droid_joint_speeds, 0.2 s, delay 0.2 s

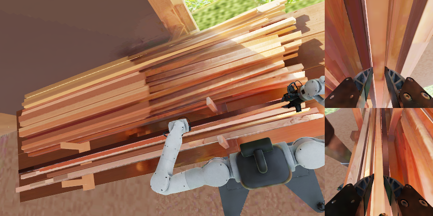R joints -160 -4 149 -123 33 18 63, 279 -210 183, 0 56 -83, 100 0 0, 21. L joints 165 -4 -151 -121 26 30 -86, 277 445 140, 0 34 -94, -100 0 0, 24. Camera 1 5 1708, 28 29 -92, -20 -92 -35

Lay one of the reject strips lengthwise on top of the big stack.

[0.25, -0.55, 0.40, -0.47, -0.16, 0.05, 0.16, 1.00, -0.25, -0.53, -0.38, -0.46, 0.16, -0.12, -0.10, 1.00]
